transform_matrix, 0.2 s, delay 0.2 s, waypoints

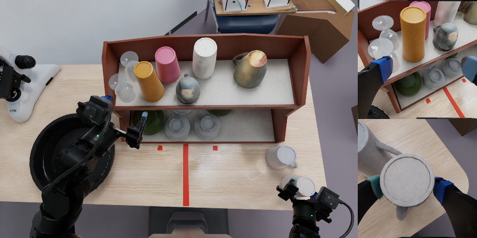R 130 -366 95, 58 -39 -71, -56 -83 0, 65. L 330 152 358, 78 -38 -49, -43 -90 1, 90. Camera 150 -3 850, 28 5 -96, 0 -100 -6
right matrix: 0.589 -0.563 0.580 0.130 -0.405 -0.827 -0.391 -0.366 0.699 -0.004 -0.715 0.095; gripper: 0.065
left matrix: 0.447 -0.431 0.783 0.330 -0.203 -0.902 -0.381 0.152 0.871 0.011 -0.491 0.358; gripper: 0.090

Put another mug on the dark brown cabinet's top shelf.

right matrix: 0.590 -0.564 0.577 0.129 -0.405 -0.826 -0.393 -0.367 0.698 -0.002 -0.716 0.095; gripper: 0.024
left matrix: 0.446 -0.431 0.784 0.328 -0.206 -0.902 -0.379 0.167 0.871 0.008 -0.491 0.364
